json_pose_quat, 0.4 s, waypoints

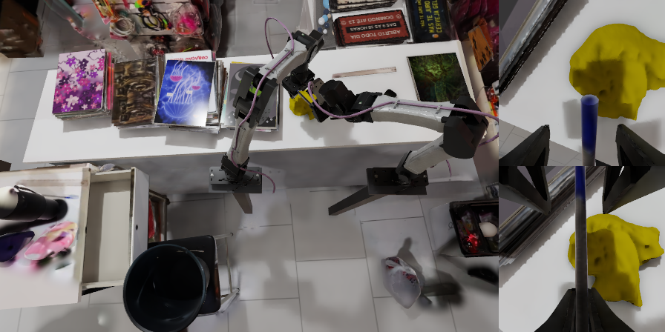R 245 17 138, 49 42 -76, 64 -76 0, 8. L 305 73 130, -7 -6 -100, 64 -77 1, 46. Camera -250 195 1048, 27 6 -96, 2 -100 -5
{"right": {"position": [0.245, 0.017, 0.138], "rotation": [0.119, -0.883, -0.322, -0.322], "gripper": 0.008}, "left": {"position": [0.305, 0.073, 0.130], "rotation": [0.019, 0.939, 0.340, -0.043], "gripper": 0.046}}

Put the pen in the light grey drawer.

{"right": {"gripper": 0.000}, "left": {"position": [0.307, 0.072, 0.130], "rotation": [0.022, 0.939, 0.342, -0.034]}}
